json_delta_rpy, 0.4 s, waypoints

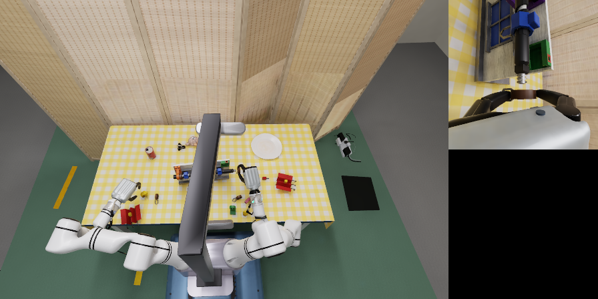R 434 -163 192, 67 57 -48, 57 1 82, 34, tips -7 72 134, -6 128 140, -14 89 85, -32 88 81, -51 93 79. L 331 373 193, 19 -32 -93, 87 -39 31, 33, tips 13 68 134, 16 123 141, 20 86 84, 37 87 77, 56 94 73. Camera -163 -44 1365, 53 -3 -85, -5 -100 1

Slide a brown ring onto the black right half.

{"right": {"position": {"x": 0.8, "y": 3.6, "z": -1.5}, "rotation": {"roll": 0.9, "pitch": 0.3, "yaw": 0.0}, "grip": 0.00, "thumb": {"thumb_x": 0.0, "thumb_y": -0.2, "thumb_z": 0.0}, "middle": {"middle_x": 0.0, "middle_y": 0.0, "middle_z": 0.1}}, "left": {"position": {"x": 0.0, "y": -0.1, "z": 0.2}, "grip": 0.36, "thumb": {"thumb_x": 0.0, "thumb_y": 0.8, "thumb_z": -0.2}, "index": {"index_x": 0.0, "index_y": -0.6, "index_z": -0.2}, "middle": {"middle_x": 0.0, "middle_y": 0.0, "middle_z": -0.1}}}
